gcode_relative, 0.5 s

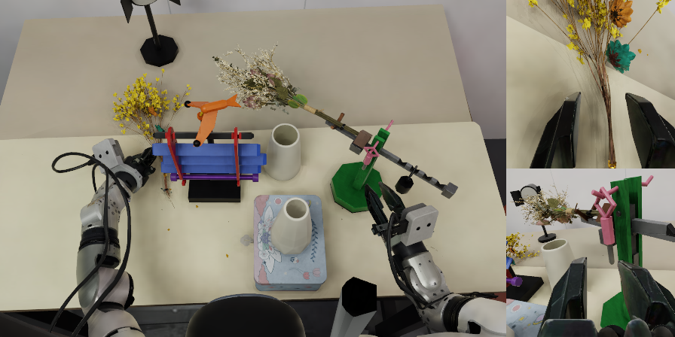R 298 -227 174, 96 29 0, 28 -94 -17, 22. L 463 209 45, 86 -24 -45, 7 -82 56, 32. Camera -9 -3 864, 46 -2 -89, -5 -100 -1

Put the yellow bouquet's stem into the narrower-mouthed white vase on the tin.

T1 G91 G1 X0.0 Y0.0 Z0.0 A0.0 B0.0 C0.0 S22.6
T2 G91 G1 X4.3 Y-13.3 Z-16.3 A3.4 B0.5 C1.6 S31.8
